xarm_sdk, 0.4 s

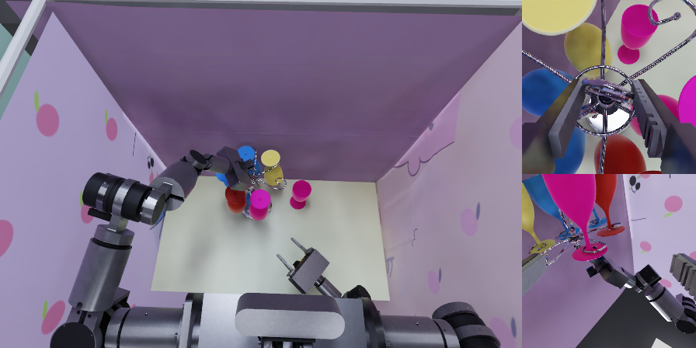R 262 -45 228, 66 73 19, -75 63 18, 78. L 509 89 349, 24 -52 -82, -91 -42 1, 29. Camera 52 38 1330, 42 2 -91, 3 -100 -1
right.set_servo_cartesian([262.3, -44.7, 227.9, 43.2, 75.1, 92.1])
right.set_gripper_position(850)
left.set_servo_cartesian([509.1, 88.5, 349.4, 179.6, -35.2, -64.7])
left.set_gripper_position(313)

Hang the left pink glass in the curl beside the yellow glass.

right.set_servo_cartesian([288.4, -54.4, 217.4, 69.5, 60.6, 115.8])
left.set_gripper_position(243)
